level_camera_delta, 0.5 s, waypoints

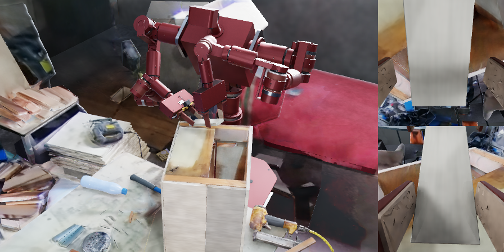R 27 968 1460, 71 34 -62, -65 0 -76, 44. L 100 928 1398, 19 97 -18, 66 1 75, 74. Camera 1450, 0 56 83, 100 0 0

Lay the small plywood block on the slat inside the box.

R502498500501501500456 L500502499501500500426
